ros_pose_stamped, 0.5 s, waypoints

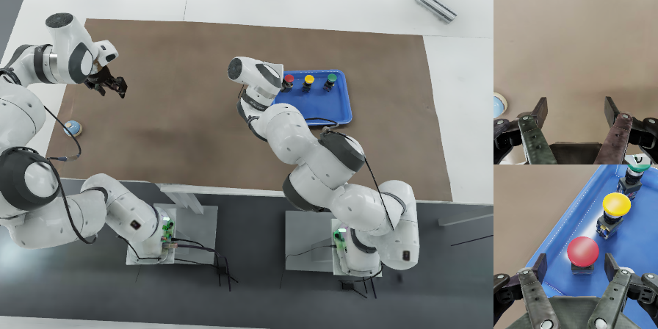R 596 -97 75, 43 -55 -71, -80 -60 -3, 71. L 426 544 163, -3 -1 -100, -8 -100 1, 71. Camera -152 28 1127, 33 1 -94, 6 -100 1
right_pose: {position: {x: 0.5960, y: -0.0971, z: 0.0754}, orientation: {x: 0.824, y: -0.421, z: 0.345, w: 0.159}}
right_gripper: {position: 0.0710}
left_pose: {position: {x: 0.4256, y: 0.5444, z: 0.1634}, orientation: {x: 0.999, y: -0.039, z: -0.014, w: 0.007}}
left_gripper: {position: 0.0707}

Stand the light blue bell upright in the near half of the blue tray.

right_pose: {position: {x: 0.5614, y: -0.1699, z: 0.2238}, orientation: {x: 0.862, y: -0.433, z: 0.236, w: 0.120}}
right_gripper: {position: 0.0715}
left_pose: {position: {x: 0.3706, y: 0.6965, z: 0.1100}, orientation: {x: 0.999, y: 0.032, z: 0.005, w: 0.005}}
left_gripper: {position: 0.0882}
